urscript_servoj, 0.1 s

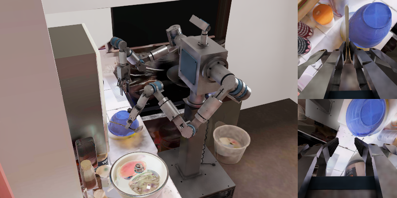R joints 163 -91 -105 -71 22 141 -92, 460 -210 211, 1 0 -100, 91 42 0, 48. L joints -128 -90 143 -101 -28 97 -15, 525 70 136, 28 -33 -90, -76 -66 0, 9. Camera 871 1412 1291, -28 -78 -56, -94 34 0
servoj([2.8399, -1.5863, -1.8257, -1.2459, 0.3766, 2.4657, -1.6080]) # right
rq_move(123) # right
servoj([-2.2395, -1.5781, 2.4972, -1.7556, -0.4838, 1.6856, -0.2541]) # left
rq_move(229) # left

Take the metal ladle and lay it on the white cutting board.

servoj([2.8357, -1.5778, -1.8232, -1.2557, 0.3813, 2.4739, -1.6126]) # right
rq_move(117) # right
servoj([-2.1822, -1.5474, 2.4743, -1.7057, -0.4327, 1.6106, -0.2467]) # left
rq_move(255) # left
